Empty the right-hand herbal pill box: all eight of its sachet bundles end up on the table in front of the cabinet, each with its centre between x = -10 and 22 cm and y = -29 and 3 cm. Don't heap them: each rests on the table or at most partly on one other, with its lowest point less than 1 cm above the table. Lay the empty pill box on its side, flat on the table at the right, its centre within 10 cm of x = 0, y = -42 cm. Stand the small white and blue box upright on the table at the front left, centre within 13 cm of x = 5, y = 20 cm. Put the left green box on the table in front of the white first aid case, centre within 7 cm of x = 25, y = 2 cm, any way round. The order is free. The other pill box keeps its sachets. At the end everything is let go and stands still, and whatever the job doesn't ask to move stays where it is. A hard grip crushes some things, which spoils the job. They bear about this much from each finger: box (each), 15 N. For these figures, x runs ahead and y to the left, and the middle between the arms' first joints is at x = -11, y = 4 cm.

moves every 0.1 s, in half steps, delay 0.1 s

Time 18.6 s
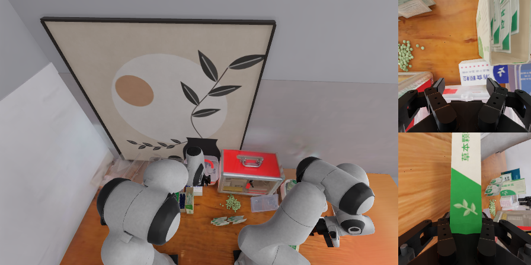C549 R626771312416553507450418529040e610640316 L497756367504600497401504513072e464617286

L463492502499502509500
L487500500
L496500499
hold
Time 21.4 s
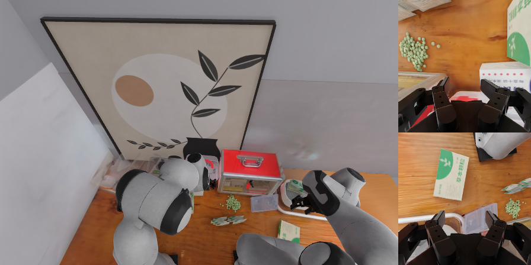C549 R621732327478597492403479512071e576621240 L514766365521598497403522510056e472621294

R417448550514476472500 L506504498
R422450544514476472500 L504504499
R443466531508484480500 L499504498
R462480519505490488500 L499504498
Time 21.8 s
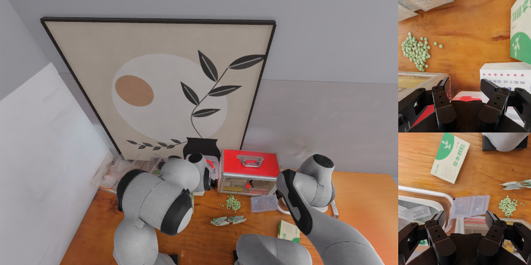C549 R606722336499600499400499495071e570627228 L515766365521598497403522510056e472622294

R487496506 L499504498
R492498502
R496502499
R496502499
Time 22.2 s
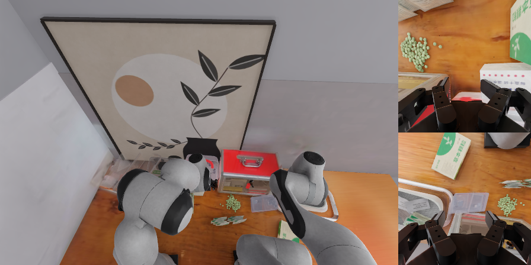C549 R604721337501600500400501493071e570628226 L514767364521598497403521510056e473622294

R496502499
R496502499
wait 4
L494498502
L490496501
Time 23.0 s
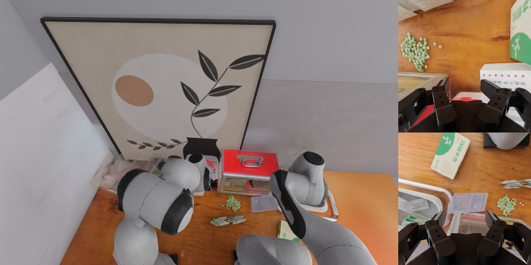C549 R604721337500600500400500493071e570628226 L514767364521598497403521510056e472622294

L482492502
L477486499
L468478500501502502500
L462474500
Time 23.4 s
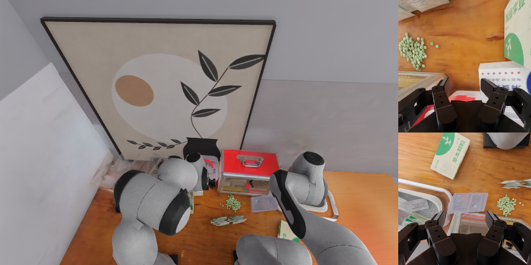C549 R604721337500600500400500493071e570628226 L511765365521598497403521510056e471621293

L464488499502508518529
L470504497502516533529
L480516496505518541525
L477518501506518538516
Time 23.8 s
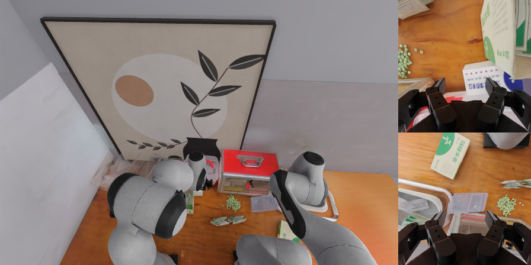C549 R604721337500600500400500493071e570628226 L504764364505600497402505519074e469620291

L474516504505512528507
L480516502504508518500
L486514502502504508500
L486514502501502504500
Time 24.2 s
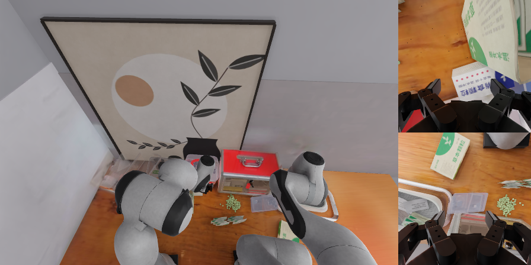C549 R604721337500600500400500493071e570628226 L499769364486599500405486527085e473621293

L490510503
L492508502
L502504499
L510500499500502500500
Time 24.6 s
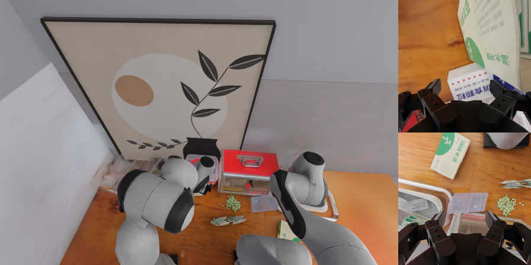C549 R604721337500600500400500493071e570628226 L498770364485599501405486528085e473622294

L520498496500504500500
L530498495
L532500494500504500500
L531500492
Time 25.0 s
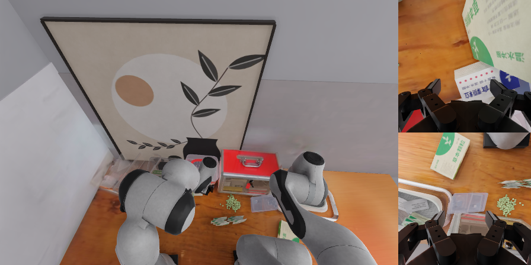C549 R604721337500600500400500493071e570628226 L502770363485599501406486530085e474622294

L527500493500504500500
L527500493
L520500498499502498500
L514502498
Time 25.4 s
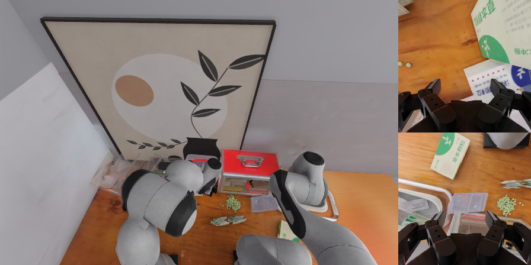C549 R604721337500600500400500493071e570628226 L508769362486599502407486533085e476622294

L504502501
hold
hold
hold
L500490500
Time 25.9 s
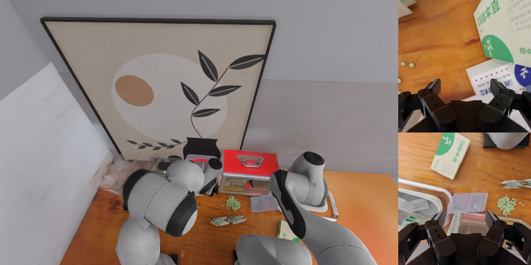C549 R604721337500600500400500493071e570628226 L509770362486599501407486533085e475622293

L496478501
L478460505502496506500
L459452509502490514500
L438456516506482523500
